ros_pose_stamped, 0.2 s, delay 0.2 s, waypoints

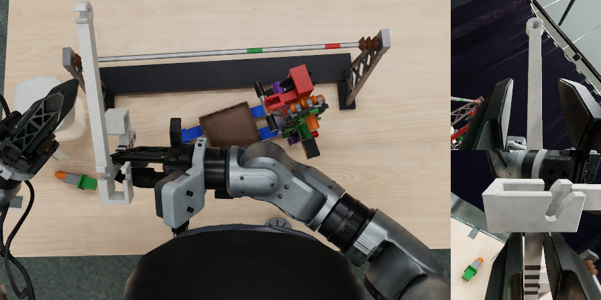R 197 149 233, 2 100 -8, 81 3 59, 14. L 259 189 318, 58 -66 48, -59 6 80, 38. Camera 109 20 821, 18 0 -98, 2 -100 0
right_pose: {position: {x: 0.1970, y: 0.1490, z: 0.2334}, orientation: {x: -0.340, y: -0.651, z: -0.609, w: 0.301}}
right_gripper: {position: 0.0140}
left_pose: {position: {x: 0.2586, y: 0.1889, z: 0.3183}, orientation: {x: 0.505, y: 0.078, z: 0.462, w: 0.725}}
left_gripper: {position: 0.0382}

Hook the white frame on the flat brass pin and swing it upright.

right_pose: {position: {x: 0.1973, y: 0.1484, z: 0.2327}, orientation: {x: -0.340, y: -0.654, z: -0.605, w: 0.300}}
right_gripper: {position: 0.0000}
left_pose: {position: {x: 0.2691, y: 0.1699, z: 0.3263}, orientation: {x: 0.509, y: 0.073, z: 0.453, w: 0.729}}
left_gripper: {position: 0.0397}
